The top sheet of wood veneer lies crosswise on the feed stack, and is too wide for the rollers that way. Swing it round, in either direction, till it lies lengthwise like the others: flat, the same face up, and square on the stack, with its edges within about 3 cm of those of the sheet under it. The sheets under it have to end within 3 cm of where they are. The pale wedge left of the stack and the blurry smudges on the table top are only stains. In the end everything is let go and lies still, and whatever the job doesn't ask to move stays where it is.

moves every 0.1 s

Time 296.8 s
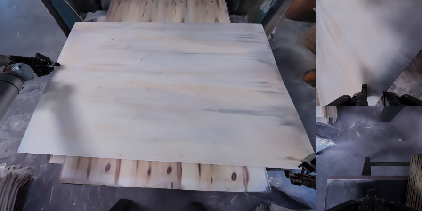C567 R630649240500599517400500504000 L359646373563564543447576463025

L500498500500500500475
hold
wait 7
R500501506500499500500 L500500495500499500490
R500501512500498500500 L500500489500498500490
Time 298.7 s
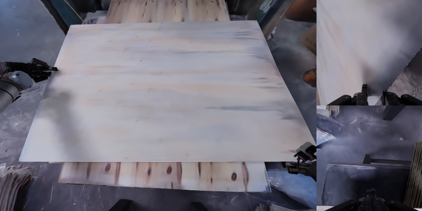C567 R630649248499599517400500498000 L359646364561564547449577461025

R501501520500496500500 L499501476500496500490
R501500520500495500500 L499501475500496500490
R501500520500495500500 L499501475500496500490
R500500520500495500500 L500501475500496500490
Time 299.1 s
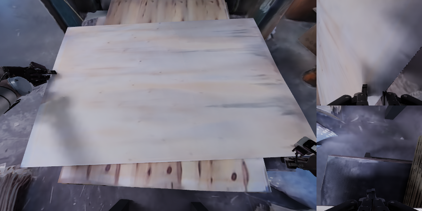C567 R630649254499599517400500494000 L359646358559564549451577459024

R500500520500495500500 L500501475500496500490
R500501519500495500500 L501501474499496500490
R500501519500495500500 L501501474499496500490
R500501519500495500500 L501501474499495500490
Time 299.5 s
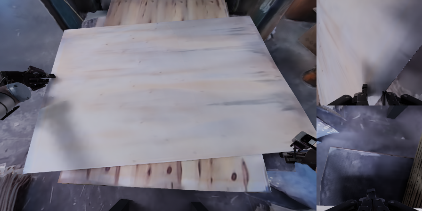C567 R631649258498599517401500490000 L359646352557564551452577457024

R500501519500495500500 L501501475500495500490
R500501519500495500500 L501501475500495500490
R499501519500495500500 L501501475500496500490
R499501519500495500500 L502501474500496500490
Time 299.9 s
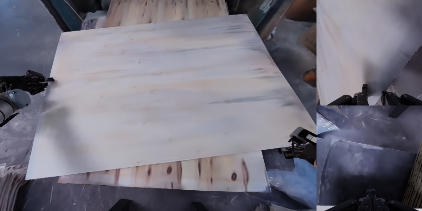C567 R631649263498599517401500486000 L360646347555564553454577456024

R499501519500495501500 L502501474500496500490
R500500519500495501500 L503501474500496500490
R500500519500495501500 L503501475500496500490
R500500519500495500500 L503501475500496500490
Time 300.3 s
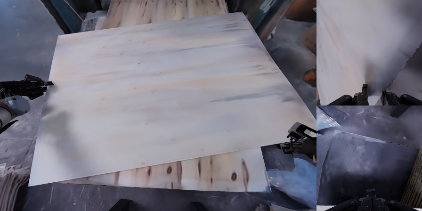C567 R631649267497599517402500482000 L360646341554564555455577454024

R500501518500495500500 L503501475499496500490
R499501518500495500500 L503501475499496500490
R500501518500495500500 L504501475499495500490
R500501518500495500500 L504501474500495500490
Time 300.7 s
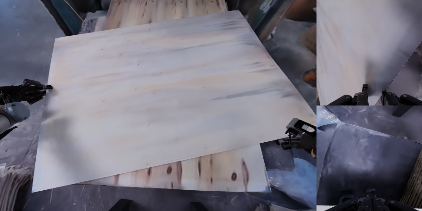C567 R631649271496599516402500478000 L361645336552564556456577453023

R500501518500495500500 L504501475500495500490
R499501518500495500500 L504501475500496500490
R499501517500495501500 L505501475500496500490
R499501517500495501500 L505501475500496500490
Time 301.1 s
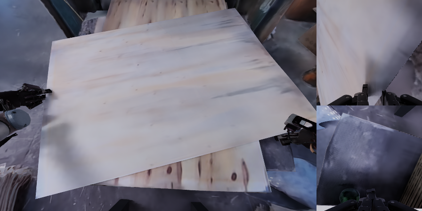C567 R631649275496599516403500474000 L362645329550564558458577451023

R499501517500495501500 L505501475500496500490
R499501517500495500500 L505501475500496500490
R500501517500496500500 L505501475499496500490
R500501517500496500500 L506502475499496500490
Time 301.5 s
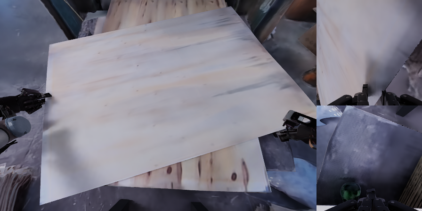C567 R631649279495599516405500470000 L364645323548564560460577450023

R500501517500495500500 L507502475499496500490
R500501517500495500500 L507502475500496500490
R499501517500495500500 L507501475500496500490
R499501517500495500500 L508501476500496500490
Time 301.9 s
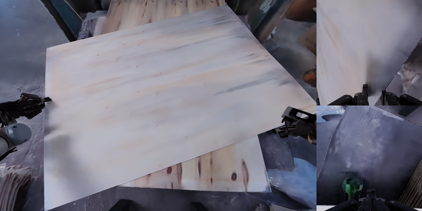C567 R632649283495599516406500467000 L365645318546564561461577449023

R499501517500495501500 L508501476500496500490
R499501517500495501500 L508501476500495500490
R500501516500495501500 L509501476500495500490
R500501516500495500500 L509501476500496500490
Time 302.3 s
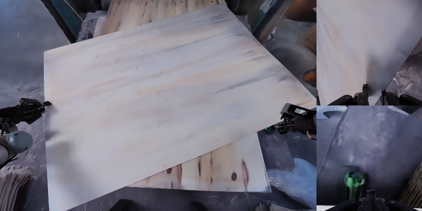C567 R632649287494599516407500463000 L367645312543564563463577447022

R500501516500495500500 L509501476499496500490
R499501516500495500500 L509501476499496500490
R499501516500495500500 L509501476499496500490
R499501516500495500500 L510501476500496500490
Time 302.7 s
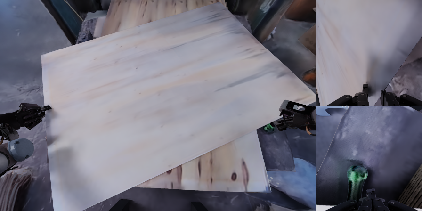C567 R632649291493599516409500459000 L369645307541564564465577446022

R499501516500495500500 L510502476500496500490
R499501516500495500500 L510502476500496500490
R500501516500495501500 L510501477500496500490
R500501516500495501500 L511501477500496500490
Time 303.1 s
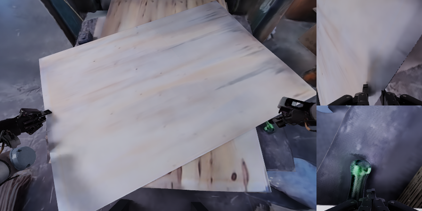C567 R632649294493599515410500456000 L371645302539564566467577445022

R500501516500495501500 L510501477500496500490
R499501516500495500500 L511501477500496500490
R499501516500495500500 L511501477499496500490
R499501515500495500500 L512501477499496500490
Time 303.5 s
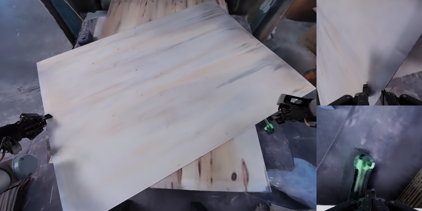C567 R632649299492599515412500452000 L374645296537564567469577444022

R499501515500495500500 L512501477499496500490
R499502515500495500500 L512501477500496499490
R499502515500496500500 L512501478500496499490
R499502515500496500500 L512501478500496500490
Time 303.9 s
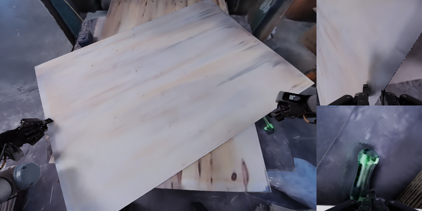C567 R632649302491599515414500449000 L377645291535564568471577443021

R499501515500495501500 L512501478500496500490
R499501515500495501500 L513501478500496500490
R499501515500495501500 L513502478500496500490
R499501516500495500500 L513502478500496500490
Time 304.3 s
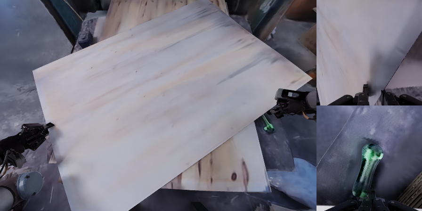C567 R632649306491598515416500445000 L380645286532564570473577442021

R499501515500495500500 L513502478500496500490
R499501515500495500500 L513501478499496500490
R500501515500495500500 L514501479499496500490
R500502515500495500500 L514501479499496500490
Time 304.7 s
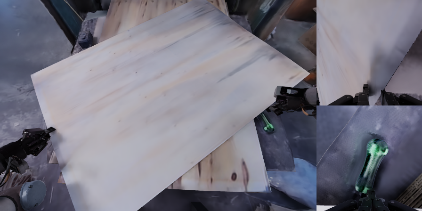C567 R633649309490598514418500442000 L383645281530564571475577441021

R500502515500495500500 L514501479500496500490
R499502515500495500500 L514501478500496500490
R499502515500495501500 L514501479500496500490
R499501515500495501500 L514501479500496500490
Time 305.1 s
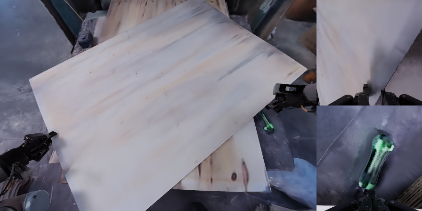C567 R633649313490599514421500439000 L386645276528564572477577440021

R499501515500495501500 L515501479500496500490
R499501515500495500500 L515501479500496500490
R499501515500495500500 L515501479500496500490
R499502512500496500500 L512501483500496500490
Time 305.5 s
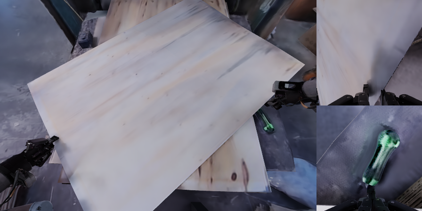C567 R633649316489598514423500436000 L389645271525564573479577440021

R498502507 L508501487499497500514
R497502501 L504502491499498500514
R495502498 L500502493499499500540
R494501496 L497502494500500500540
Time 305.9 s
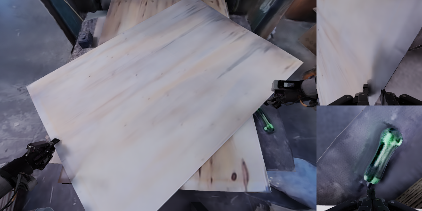C567 R632649317489598513424500435000 L391645269524564573480577439028

R493501495 L493499492500500500540
R492500495 L490495490500500500540
R492500494 L488492488500500500540
R492500494 L487490487500500500529
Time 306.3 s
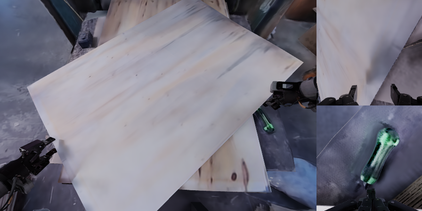C567 R631650316489598513425500434000 L389644267524564573480577439065

R492500494 L488487488499500500527
R493500495 L490484489499500500518
R493500496 L491483491499500500507
R494500496 L493483493
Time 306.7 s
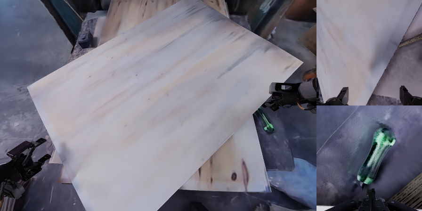C567 R629650314489598513425500434000 L386641264524564573480576439087

R494500496 L494484494
R495500497 L495485495
R496500497 L496487495
R496500498 L497488496
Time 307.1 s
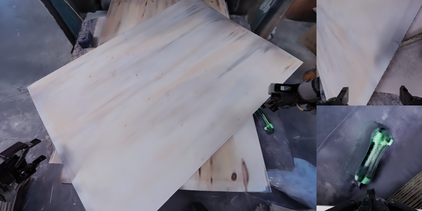C567 R628650314489598513425500434000 L385637263524565573480576439087

R497500498 L497489497
R497500498 L498490498
R497500499 L498491498
R497500499 L499492498
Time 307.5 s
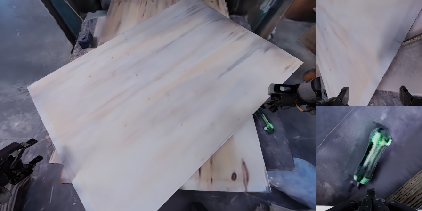C567 R628650313489598513425500434000 L384634263524565573480576439087

R498500499 L499492499
R498500499 L499493499
R498500499 L499494499
R498500499 L499494499
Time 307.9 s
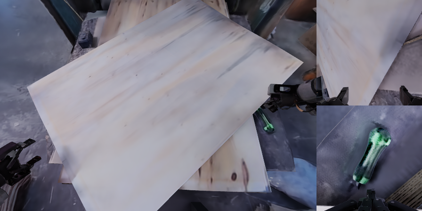C567 R628650313489598513425500434000 L384632263524565573480576439087

R498500499 L500495499
L500496499
L500496499
L500497499
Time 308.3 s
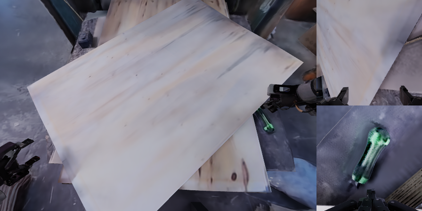C567 R627650313489598513425500434000 L384631262524565573480576439087

L499497499
R499500500 L499497499
L499497499
L499497499
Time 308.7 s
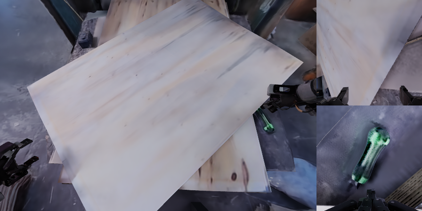C567 R627650313489598513425500434000 L384630262524565573480576439087

L500496499
R500500499 L500496499
R500500499 L500496499
L500497499
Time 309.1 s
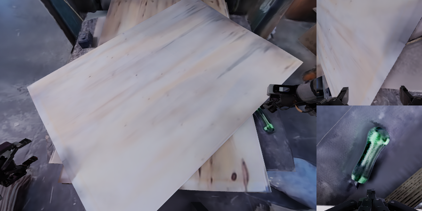C567 R627649312489598513425500434000 L384629262524565573480576439087

hold
hold
hold
hold
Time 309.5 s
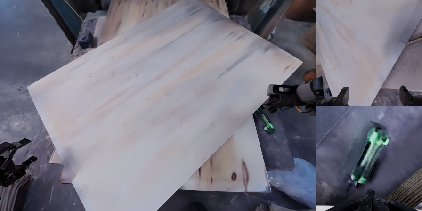C567 R627650312489598513425500434000 L384628262524565573480576439087

hold
L498501502
L495502510499500500500
L489503521496499500500
L482505534494498500500
L474507548491496500500
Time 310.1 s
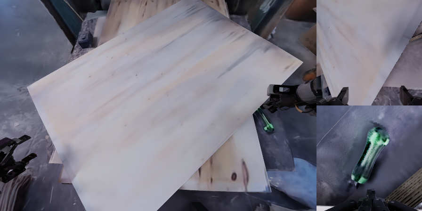C567 R627650312489598513425500434000 L382629265523566572480575437087

L466509561488495501500
L460510572485494501500
L455512581483494502500
L451513587481493502500
